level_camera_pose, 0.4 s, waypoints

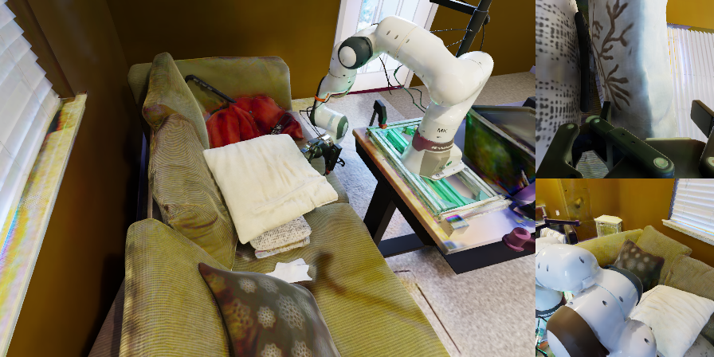R 136 827 941, -64 -14 -76, 17 -98 4, 88. Camera 1065, 0 70 71, 100 0 0
R534707485436486424517402504088

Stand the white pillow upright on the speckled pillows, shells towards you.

R534703483437485424518402505088
